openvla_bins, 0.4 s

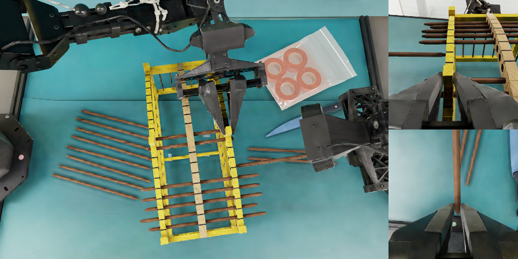R 262 34 531, 1 27 96, -14 -95 27, 5. L 57 -3 528, 15 99 2, -99 15 -2, 9. Camera 694, -1 -29 -96

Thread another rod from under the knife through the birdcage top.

128 128 128 129 128 128 0 128 128 128 128 128 128 0
